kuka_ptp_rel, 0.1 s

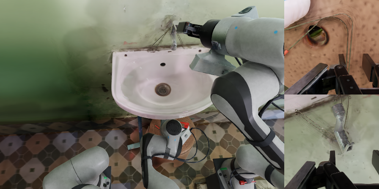R joints -4 -48 34 -109 17 124 40, 331 -18 1072, 76 29 -58, -5 92 39, 55. L joints 29 -68 -106 -141 -86 132 -61, 237 -27 376, 26 -5 -96, -69 69 -22, 30. Camera -156 178 1511, 51 -7 -86, -8 -100 4

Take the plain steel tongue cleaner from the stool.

R: GRIP(55.5)
L: PTP_REL {A1 0.63, A2 -0.23, A3 -0.55, A4 0.48, A5 -0.42, A6 0.19, A7 0.18}
L: GRIP(29.7)
